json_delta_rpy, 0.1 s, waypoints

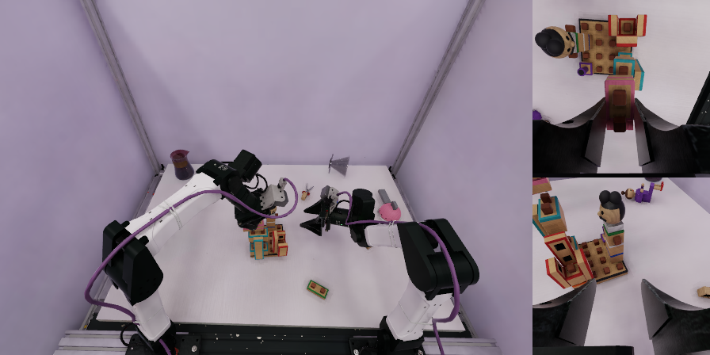R 368 -107 128, 30 94 -13, 95 -31 1, 57. L 295 65 198, 8 -49 -87, -99 -13 -2, 31. Camera -126 16 825, 70 2 -71, 2 -100 -1

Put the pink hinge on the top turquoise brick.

{"right": {"position": {"x": 0.7, "y": -0.5, "z": -0.2}, "rotation": {"roll": -0.5, "pitch": 0.0, "yaw": -0.2}}, "left": {"position": {"x": -2.5, "y": -13.7, "z": -1.1}, "rotation": {"roll": -4.3, "pitch": 0.3, "yaw": -3.6}, "grip": 0.00}}
